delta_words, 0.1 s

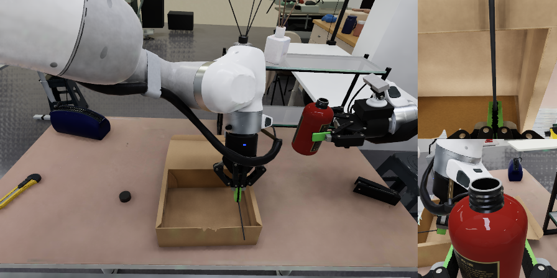R 279 334 477, -97 23 8, 9 1 100, 70. L 92 463 357, 1 93 -38, 100 0 3, 2. Camera 554, 3 62 78, 100 -4 0

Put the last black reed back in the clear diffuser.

R right 0 tipaway 0 close 40 L left 2 up 53 away 6 tipaway 2 cw 1 tipright 1 close 2
